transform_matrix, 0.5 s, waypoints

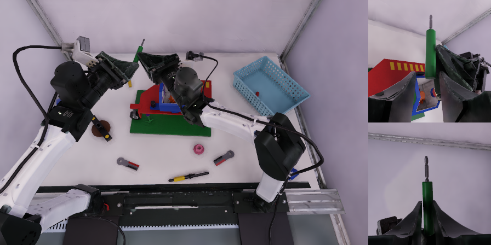R 400 103 356, 84 52 18, 18 6 -98, 13. L 364 140 353, 90 -44 -6, -28 -67 69, 29. Camera -89 -10 837, 47 -2 -88, -2 -100 1
right matrix: 0.519 0.177 0.836 0.400 -0.854 0.058 0.518 0.103 0.043 -0.982 0.181 0.356; gripper: 0.013
left matrix: 0.341 -0.279 0.898 0.364 0.604 -0.667 -0.437 0.140 0.720 0.691 -0.059 0.353; gripper: 0.029

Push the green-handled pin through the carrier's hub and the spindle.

right matrix: 0.519 0.178 0.836 0.399 -0.854 0.059 0.518 0.102 0.043 -0.982 0.182 0.357; gripper: 0.000
left matrix: 0.317 -0.301 0.899 0.369 0.604 -0.667 -0.437 0.139 0.731 0.681 -0.030 0.361; gripper: 0.028
